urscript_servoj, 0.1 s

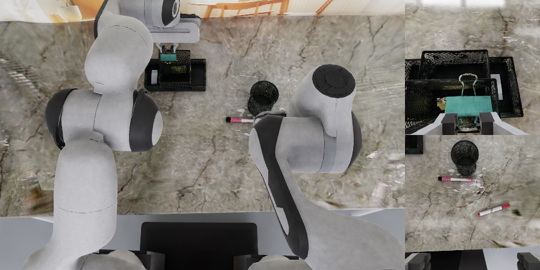R joints 0 -39 1 -158 0 120 44, 333 -215 311, 1 -1 -100, 2 -100 1, 78. L joints -7 52 -2 -70 -1 103 -144, 679 118 113, -32 -1 -95, -2 100 0, 19. Camera 48 -7 1126, 32 1 -95, 3 -100 0
servoj([0.0050, -0.6728, 0.0199, -2.7576, 0.0081, 2.0912, 0.7759]) # right
rq_move(0) # right
servoj([-0.1163, 0.9013, -0.0317, -1.2171, -0.0258, 1.7965, -2.5123]) # left
rq_move(194) # left

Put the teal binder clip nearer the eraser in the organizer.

servoj([-0.1147, 0.8919, -0.0330, -1.2289, -0.0288, 1.7974, -2.5121]) # left
rq_move(255) # left
